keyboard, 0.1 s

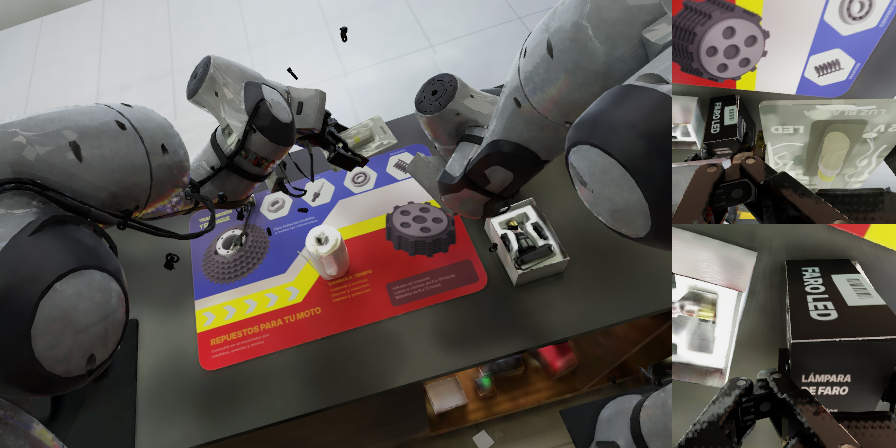R 161 810 558, 32 93 18, -54 3 84, 57. L -94 689 584, 52 82 23, -40 0 92, 82. Camera 876, -16 84 51, 98 19 0

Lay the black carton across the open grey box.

R> r11 x1 L> x1
